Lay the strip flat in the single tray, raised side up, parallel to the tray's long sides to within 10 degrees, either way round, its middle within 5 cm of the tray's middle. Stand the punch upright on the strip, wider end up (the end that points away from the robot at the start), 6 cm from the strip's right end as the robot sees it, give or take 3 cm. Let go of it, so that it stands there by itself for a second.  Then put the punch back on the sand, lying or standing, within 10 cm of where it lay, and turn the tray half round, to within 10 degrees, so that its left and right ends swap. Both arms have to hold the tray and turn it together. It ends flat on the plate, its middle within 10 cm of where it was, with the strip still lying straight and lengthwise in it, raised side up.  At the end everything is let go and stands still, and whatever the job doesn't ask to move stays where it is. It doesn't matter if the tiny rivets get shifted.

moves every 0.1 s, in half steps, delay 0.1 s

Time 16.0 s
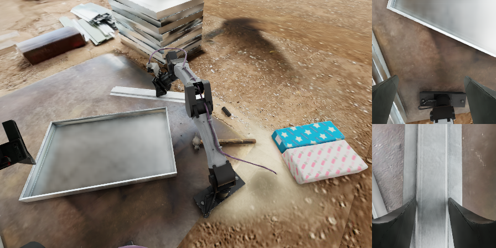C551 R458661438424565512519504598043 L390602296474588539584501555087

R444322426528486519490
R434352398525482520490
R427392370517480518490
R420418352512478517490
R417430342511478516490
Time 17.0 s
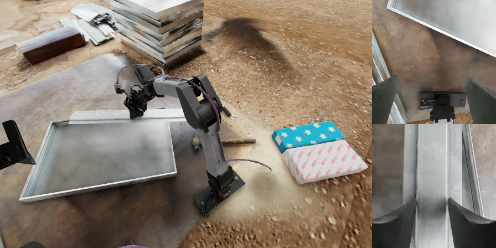C551 R432654385421561494494502600043 L390602296474588539584501555087

R396462386505488514490
R398444403507490518490
R414442425507492518490
R428450439505494516490
R447458461505496514490
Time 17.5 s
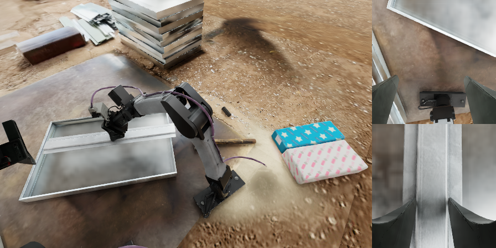C551 R415658360422561484483504599043 L390602296474588539584501555087

R456462476505498514490
R469464491505500514490
R473462499505500514490
R479464501504498511490
R479462501504498511490
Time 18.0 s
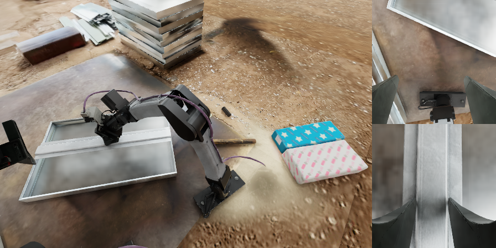C551 R411658355422560484483503598043 L390602296474588539584501555087

R479462501506498512490
R479462501506498512490
R479462501504498511490
R482466501504498511490
R485466503503498510490
R486468505503498510490
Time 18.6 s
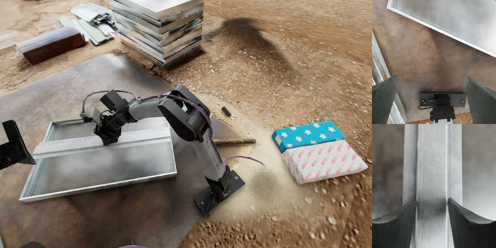C551 R410657355421559485483502598043 L390602296474588539584501555087

R490474503502498507490
R494480501
R497484500
R498488499
R498490499
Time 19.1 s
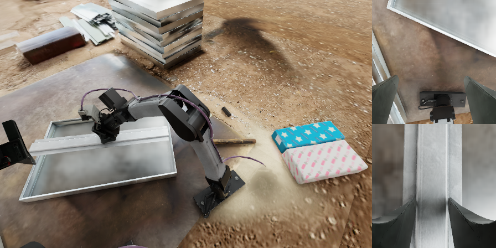C551 R408655355420557485482501598043 L390602296474588539584501555087

R500492500
R500492500
R500492500
R500492500
R502492501
R502494501
hold
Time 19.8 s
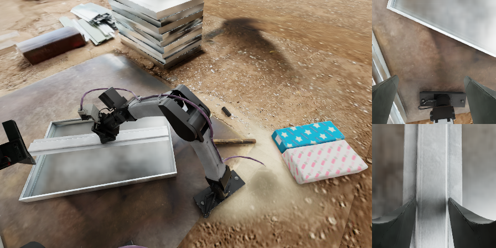C551 R408654355419557485482501598043 L390602296474588539584501555087

hold
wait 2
R499510502
R497516500
R493536502499500502490
R492558504498500503490
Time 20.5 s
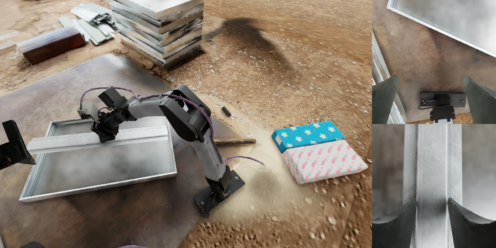C551 R407652356418555485482499598043 L390602296474588539584501555087

R502576507497500500490
R519604508493500492490
R523628500490500480490
R521638499491502473490
R525638494492502468490
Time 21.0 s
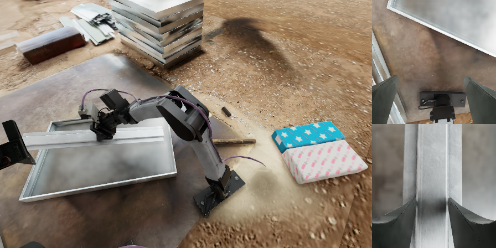C551 R404654357413548486481494598043 L390602296474588539584501555087

R527632491493502467490
R527614491495504471490
R525598494497504475490
R522580494496504479490
R522574492496502482490
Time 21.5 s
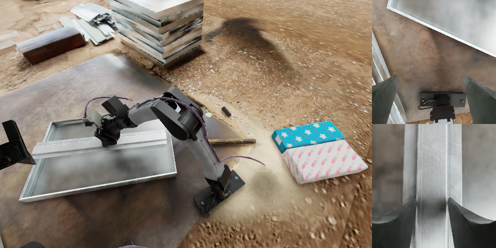C551 R405664357418555486481497598043 L390602296474588539584501555087

R519572492496502482490
R519572492496502482490
R521574493496502482490
R521572493496502482490
R521562493495502484490
R515540494497502490490
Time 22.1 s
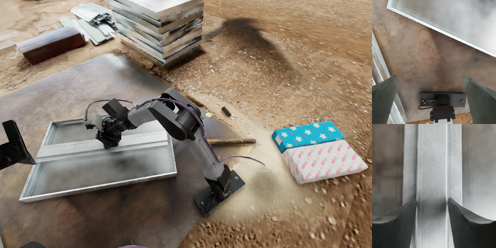C551 R407670357420559485481499598043 L390602296474588539584501555087

R509520495
R505508496
hold
hold
hold
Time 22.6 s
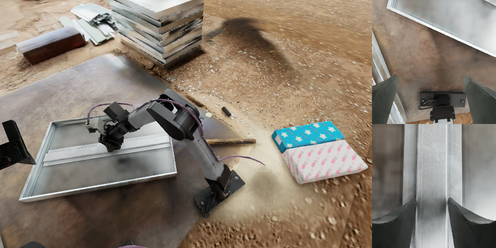C551 R408674356423562485482501598043 L390602296474588539584501555087

hold
hold
R500498500500500500520
R500496500500500500520
R499496502500500500518
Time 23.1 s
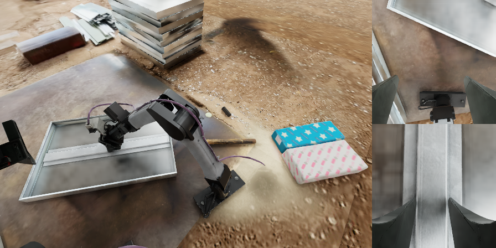C551 R408674356422561486482500598052 L390602296474588539584501555087

R500494500
R495478504500500503500
R491462505502500507500
R485422509507500513500
R482380514512500520500
R500372513509504515500
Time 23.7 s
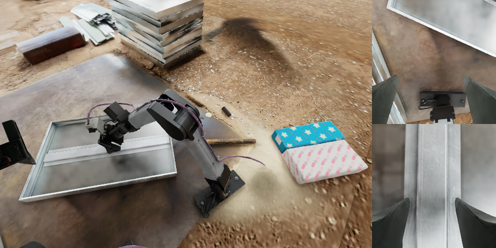C551 R408672356422561486482500598061 L390602296474588539584501555087

R519380512504508508500
R554388525500516497500
R580390537497522490500
R614406568494534485500
R635424587493540482500
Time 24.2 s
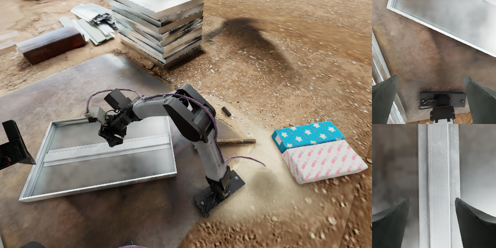C551 R419656356425565487487504599061 L390602296474588539584501555087

R643450603493544477500
R642470610492544474500
R643468613497544475500
R646456616502542478500
R658454610503540477500
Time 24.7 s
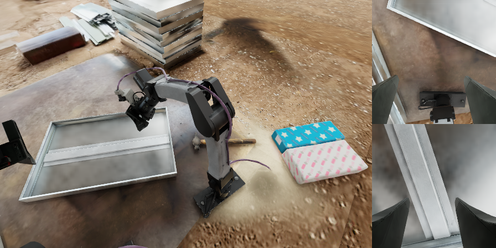C551 R451652374439579499518516597061 L390602296474588539584501555087

R665456603504538475500
R671462600504536472500
R674468595501536470500
R677478595497536468500
R683494591494536465500
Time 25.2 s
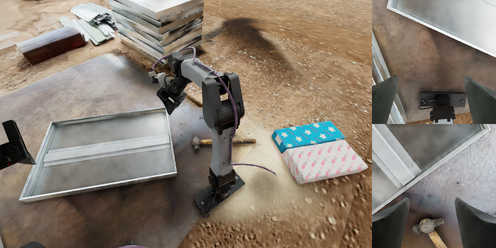C551 R486646392456589508548516586061 L390602296474588539584501555087

R685506588491538463500
R687512585491540460500
R687524582489540459500
R688536575486542459500
R673546564486540459500
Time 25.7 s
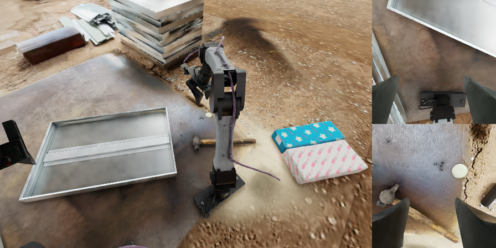C551 R522649409479597509573509567061 L390602296474588539584501555087

R659550555487540462500
R627548535485534468500
R604544520484530472500
R571542497483522479500
R549540485481516485500
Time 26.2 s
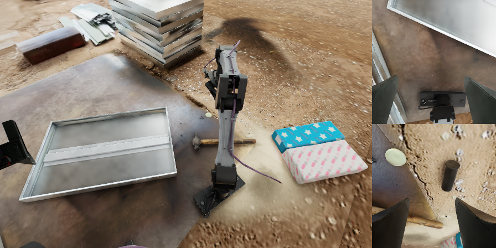C551 R547660418498600499587502550061 L390602296474588539584501555087

R531522483486510489500
R523512490492508491500
R519500495498506493500
R518498496499506494500
R518498493496506495500
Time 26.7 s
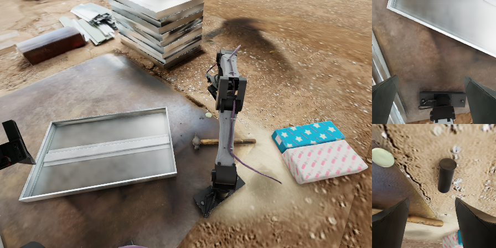C551 R550664417502600493588502547061 L390602296474588539584501555087

R516498492496506495500
R515498497498504496500
R511500499
R506500499
hold
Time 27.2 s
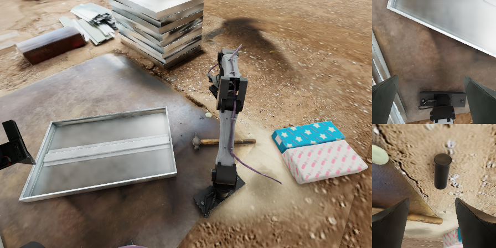C551 R552663416504600493589500545061 L390602296474588539584501555087

hold
hold
hold
hold
hold
R502508504498500496479
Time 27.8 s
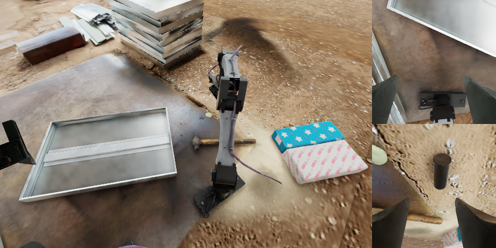C551 R552664416504600492589500545061 L390602296474588539584501555087

R505514506497502490479
R510540503491502483487
R512560497484504478500
R515564497486502482500
R510558500493500487500
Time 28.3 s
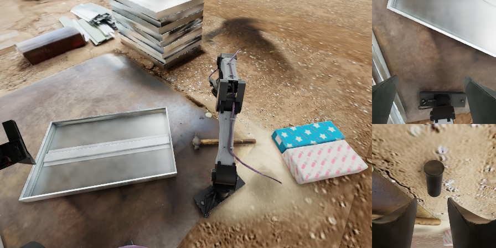C551 R555671416511598486590496543041 L390602296474588539584501555087

R503536502498498493500
R500526497
R496518495
R495516494
R495514494
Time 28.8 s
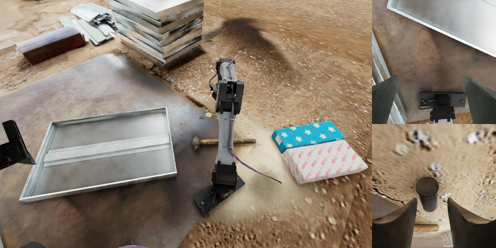C551 R557676417514598486590493542041 L390602296474588539584501555087

R495514494
R495514494
R495512494
R495508494
R496504499
R496500499
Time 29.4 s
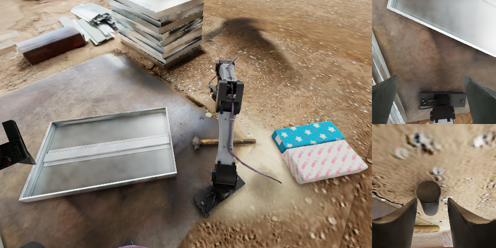C551 R557678416515598484590494543041 L390602296474588539584501555087

R496496502
R499496502
hold
R502496501
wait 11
R500498500500500500460
R500498500500500500460
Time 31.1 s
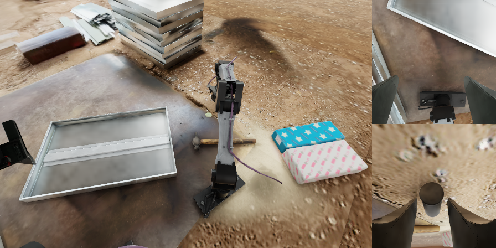C551 R556678416515597483590494543032 L390602296474588539584501555087

R500498500500502500478
R499498502500500500478
R500498503503500500478
R499452512516502499490
R497404513527502501490
R485378509536502505490
R474364500544502509490
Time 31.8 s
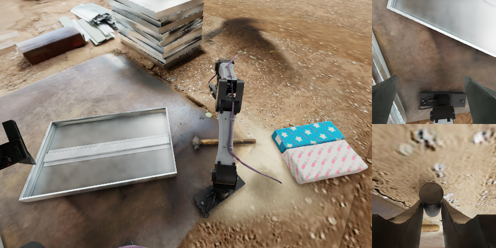C551 R556674417515598488590491543023 L390602296474588539584501555087

R449376481549504518490
R428396459550504524490
R395418439551504529490
R373430429554504532490
R356438418559504535490
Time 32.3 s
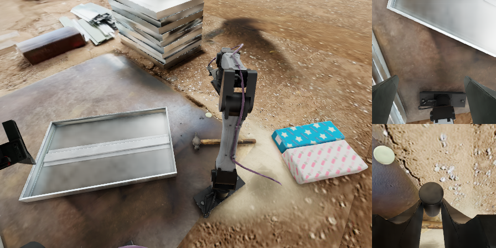C551 R547653412508596526591482537023 L390602296474588539584501555087

R349440411561506539490
R347446407561508542490
R347452407560510544490
R347500407548512540490
R352544408538516532490
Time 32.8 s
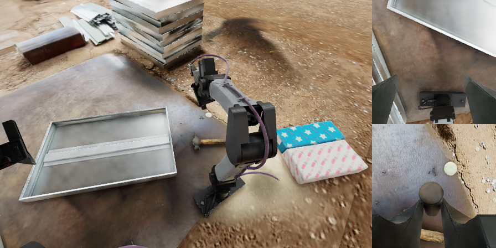C551 R514641396487572568594487532023 L390602296474588539584501555087

R363558406538522529490
R376546406544526529490
R390524420551532529490
R402518431554536529490
R426536452541538522490
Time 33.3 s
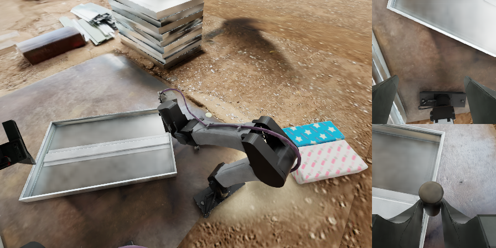C551 R477648375470541586594497534023 L390602296474588539584501555087

R447558467529536512490
R477568484519532505490
R492572491512526501490
R505560494505520496490
R511544496502514497490
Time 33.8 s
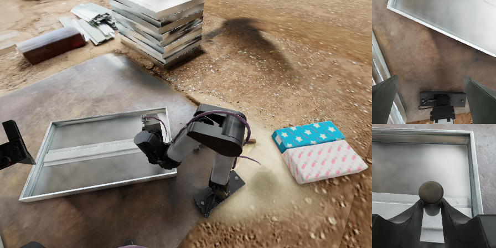C551 R462660368477525594597500524023 L390602296474588539584501555087

R510516500503510502490
R507504501504508505490
R508502499502508504490
R508504499503506502490
R508504499503506502490
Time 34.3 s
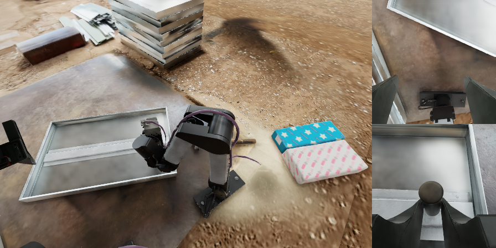C551 R462664368480524595598499521023 L390602296474588539584501555087

R508504499
R511506499
R507502501
R504502501
hold
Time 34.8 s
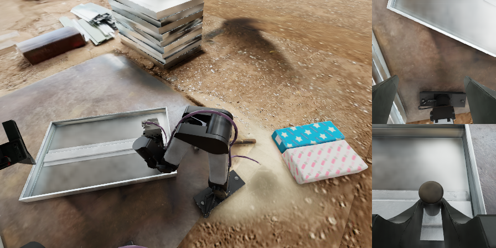C551 R463664368482523596598499518023 L390602296474588539584501555087

hold
hold
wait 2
R498504499
R500506500
R500514500
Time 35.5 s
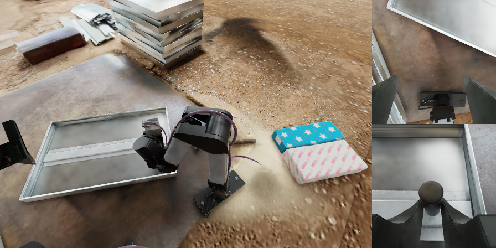C551 R463664368483522596598499518023 L390602296474588539584501555087

R500518500
R500520500
R502518501
R500512500
R500508500
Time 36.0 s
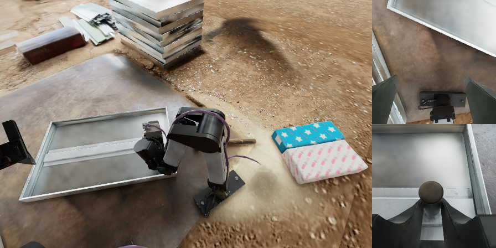C551 R463667368483522596598500518023 L390602296474588539584501555087

R500504500
hold
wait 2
R499504502
R499508502
R500512500
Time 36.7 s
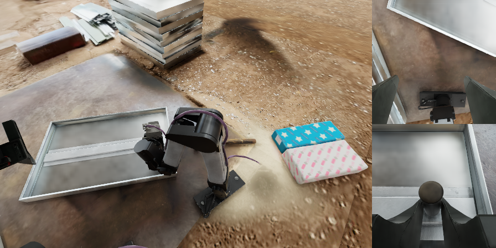C551 R463668368483522596598500518023 L390602296474588539584501555087

R503516500
R500500500500500500490
hold
hold
hold
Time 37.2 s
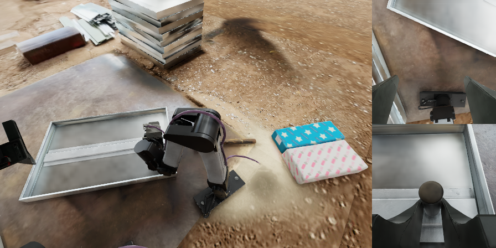C551 R462668368483521596599502517023 L390602296474588539584501555087

R500500500500500500540
R500500500500500500540
R500500500500500500538
R500500500500500500508
hold
hold
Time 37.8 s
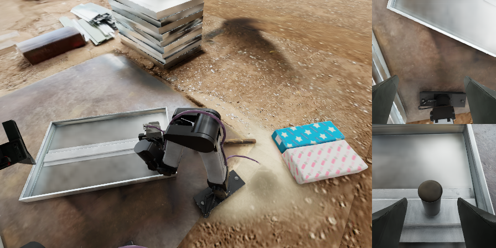C551 R463668368483521596599502517068 L390602296474588539584501555087

hold
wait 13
R500500500500500500460
R500500500500500500460
R500500500500500500460
R500500500500500500471
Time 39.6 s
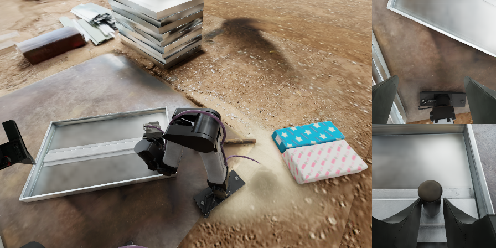C551 R463668368483521596599502517025 L390602296474588539584501555087

R500500500500500500478
R500500500500500500478
R500500500500500500478
R494480501502500507490
R488460503505500514490
R481440505505500519490
R474422508507500523490
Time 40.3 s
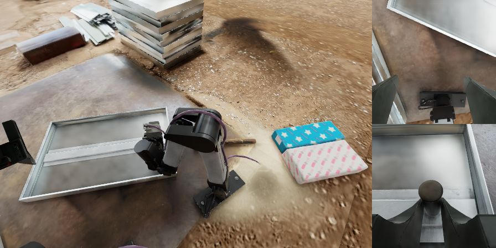C551 R462667368483520596599503517023 L390602296474588539584501555087

R488420506505500516490
R500422503503500510490
R519404515504502511490
R532390525505504514490
R566404546506506512490
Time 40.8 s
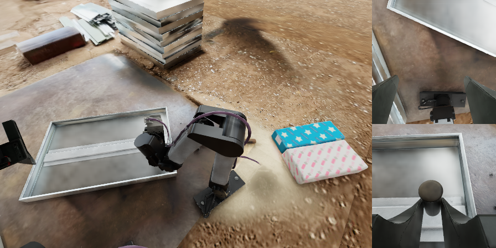C551 R465655368483520597599504517023 L390602296474588539584501555087

R595426564505508509490
R625486574499510494490
R636534575493506482490
R631532582495502484490
R622504587500498490490
